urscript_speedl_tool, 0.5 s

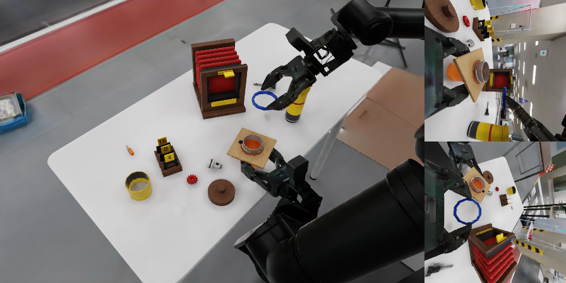R 156 641 689, -71 70 -7, -10 1 100, 78. L 114 743 568, -54 12 83, 84 0 54, 62. Camera 789, 0 77 63, 100 0 0

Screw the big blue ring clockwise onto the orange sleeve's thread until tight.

speedl(in_tool([0.034, -0.111, 0.005, 0.24, 0.00, -0.23]), a=5) # right
rq_move(152) # right
speedl(in_tool([0.000, 0.000, 0.000, 0.00, 0.00, 0.00]), a=5) # left
rq_move(199) # left
